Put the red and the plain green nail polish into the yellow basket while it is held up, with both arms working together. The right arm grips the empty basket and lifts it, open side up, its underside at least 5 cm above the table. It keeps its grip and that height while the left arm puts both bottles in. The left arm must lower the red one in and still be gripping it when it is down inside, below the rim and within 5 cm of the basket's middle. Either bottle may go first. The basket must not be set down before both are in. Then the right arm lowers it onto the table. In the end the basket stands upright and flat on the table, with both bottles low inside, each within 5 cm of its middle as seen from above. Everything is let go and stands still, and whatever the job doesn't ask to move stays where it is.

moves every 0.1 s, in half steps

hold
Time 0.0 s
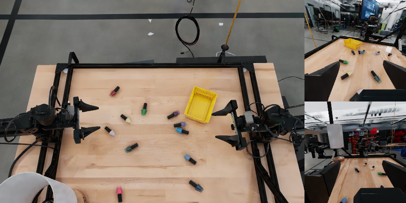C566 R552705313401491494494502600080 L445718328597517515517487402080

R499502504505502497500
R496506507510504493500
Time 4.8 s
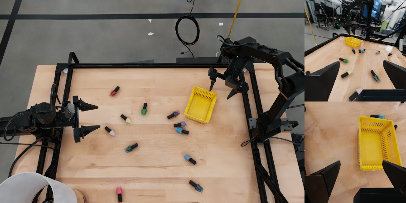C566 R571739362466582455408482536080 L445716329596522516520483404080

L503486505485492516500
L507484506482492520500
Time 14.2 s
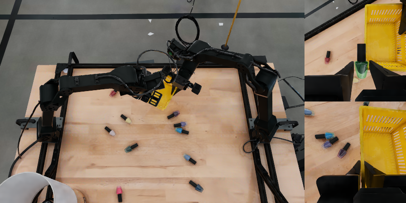C566 R516733360461583460414483548002 L484720356509592538589509455026

R406488473495506503498
R443494482
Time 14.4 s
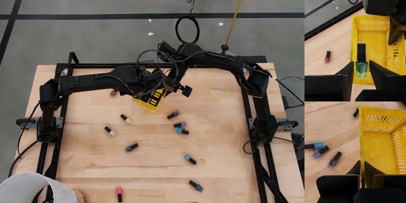C566 R508732357460582460415483550002 L484720356509592538589509455026

R478498490
hold
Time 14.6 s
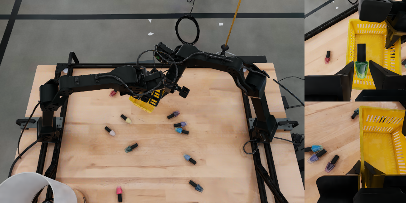C566 R506732356460582460415483550002 L484720356509592538589509455026

hold
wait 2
L506508500497500503490
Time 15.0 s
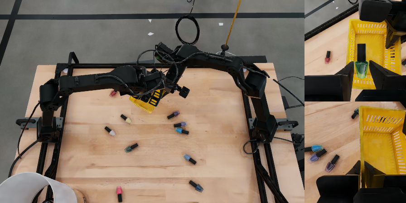C566 R506732356460582460415483550002 L485720356509592538589509455026

L511518499496498505490
L509524498496498505490
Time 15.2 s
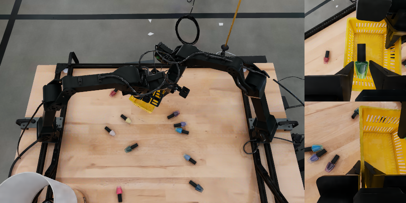C566 R506732356460582460415483550002 L486722356507593536589510455026

L506526500498500506490
L502526501
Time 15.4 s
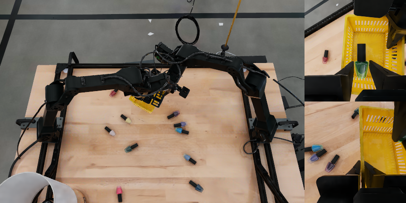C566 R506732356460582460415483550002 L486724356506593536589511456026

L502526501
L500526500
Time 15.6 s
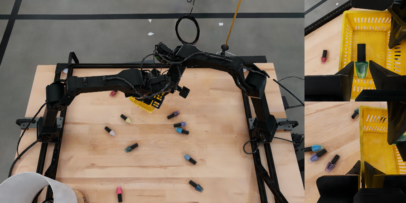C566 R507732356460582460415483550002 L486727356505593536589512456026

L500526500
L498526499
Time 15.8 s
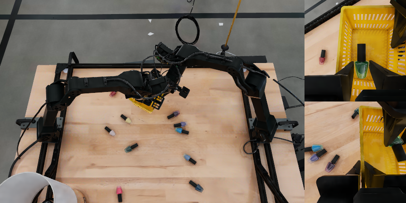C566 R507732356460582460415483550002 L486729356505593536589512456026

L500524500
L500522500
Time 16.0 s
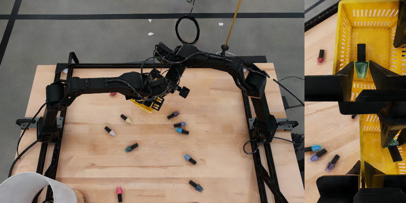C566 R507732356460582460415483550002 L486732356505593536589512456026

L499518502
L500512500500500500514
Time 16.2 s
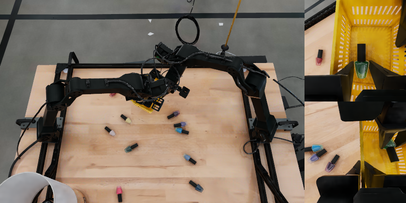C566 R507732356460582460415483550002 L486733356506593536589512456026

L500506500500500500507
L500500500500500500505
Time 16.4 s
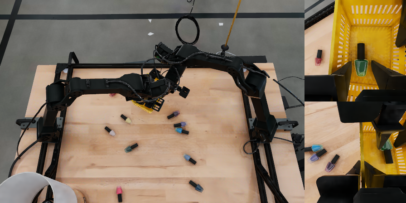C566 R507732356460582460415483550002 L486733356506593536589511456033

hold
hold
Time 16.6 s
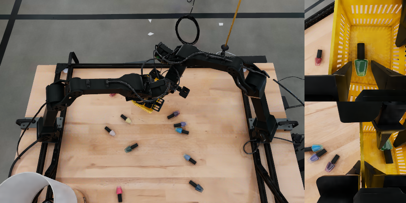C566 R507732356460582460415483550002 L486733356506593536589511455032

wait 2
L500488500
L500478500
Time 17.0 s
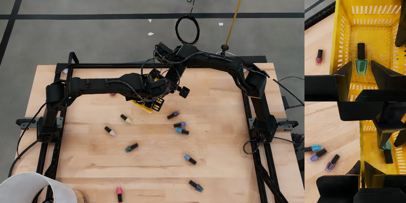C566 R507732356460582460415483550002 L486732356506593536589512455032

L502472501
L500472500
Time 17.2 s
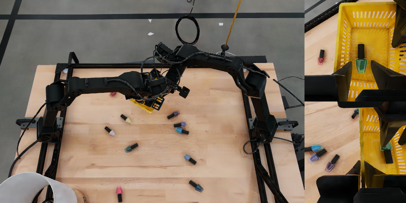C566 R507732356460582460415483550002 L486729356506593536589512455032

L500470500
L500470500
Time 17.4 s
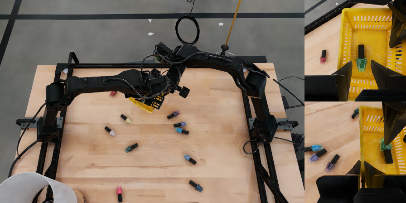C566 R507732356460582460415483550002 L486727356506593536589512455032

L500472500
L502470501
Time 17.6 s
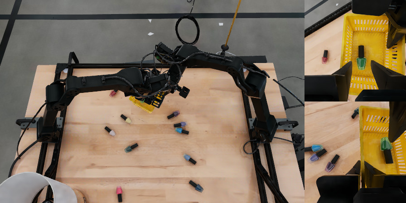C566 R507732356460582460415483551002 L486723356506593536589511455032

L499472502
L498472501
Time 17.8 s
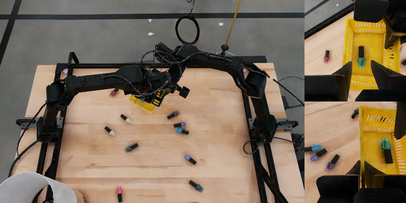C566 R507732356460582460415483551002 L486721356506593536589511455032

L494474505
L490474507
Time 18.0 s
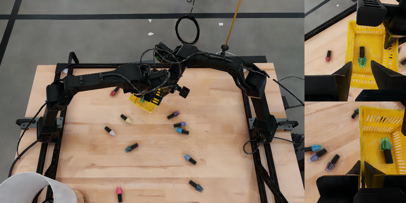C566 R507732356460582460415483551002 L485718357506593536589512456032

L485480508
L483480508
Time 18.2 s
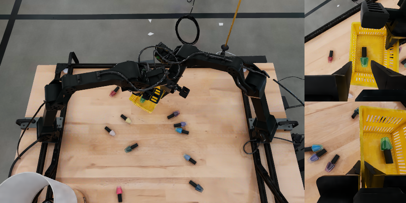C566 R507732356460582460415483551002 L484716357506593536589512456032

L480482511
L478482510
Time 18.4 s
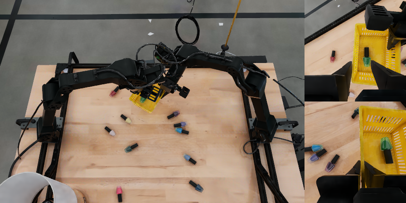C566 R507732356460582460415483551002 L482714358506593536589511456032

L478482510
L481482509
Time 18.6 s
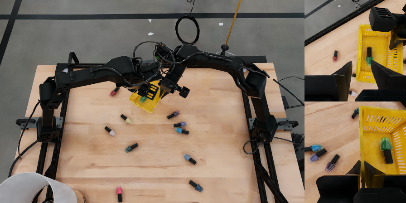C566 R507732356460582460415483551002 L480712359506593536589511456032

L488490505
L495494503
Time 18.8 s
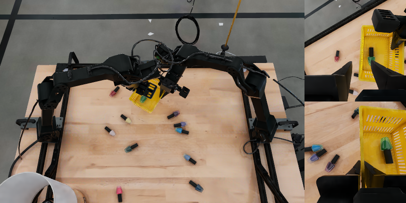C566 R507732356460582460415483551002 L479711360506593536589512456032

hold
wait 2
L499506504
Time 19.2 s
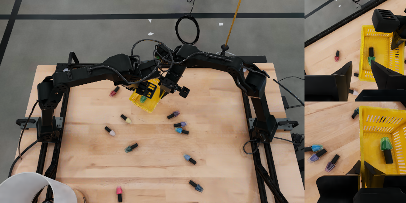C566 R507732356460582460415483551002 L479711360506593536589512456032

L490516512496500501500
L479532523493500502500
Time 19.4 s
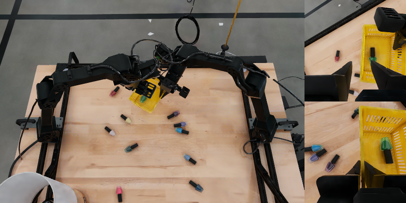C566 R507732356460582460415483551002 L477713361505594534589511455032

L465546534491502504500
L454558539489504501500
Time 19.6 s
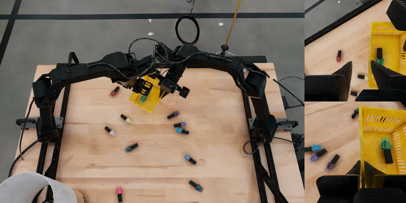C566 R507732356460582460415483551002 L473718365505595531588510454032

L443566540487504501500
L434574535485504500500
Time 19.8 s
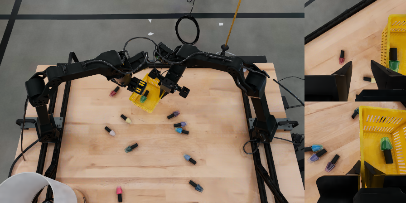C566 R507732356460582460415483551002 L467725369505596526588508453032

L429576530486504498500
L429572523487504496500
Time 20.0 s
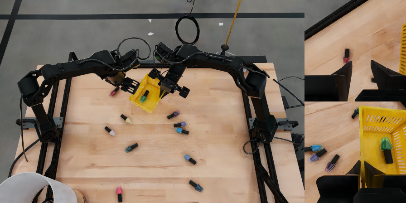C566 R507732356460582460415483550002 L460733372506598521587505451032

L433564516491502495500
L440554506493502496500
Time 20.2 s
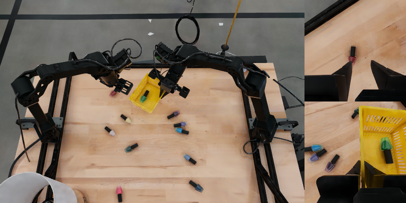C566 R507732356460582460415483550002 L453739373508598518587502451032

L454540501495502496500
L473524501
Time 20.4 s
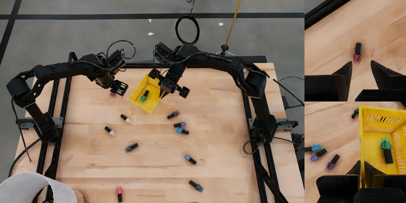C566 R507732356460582460415483550002 L449742373509598516587500450032

L489510501
hold
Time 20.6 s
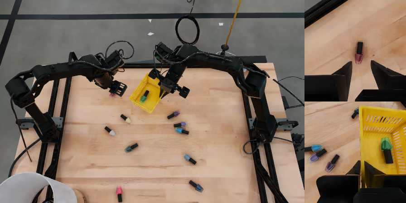C566 R507732356460582460415483550002 L448743373509598516587500450032

hold
hold
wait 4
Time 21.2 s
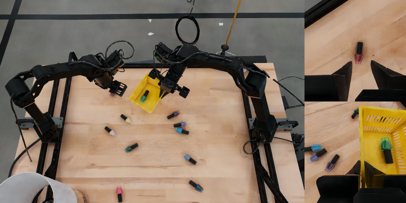C566 R507732356460582460415483550002 L448743373509598516587500450032

L498512499498506499513
L498522499498510499513
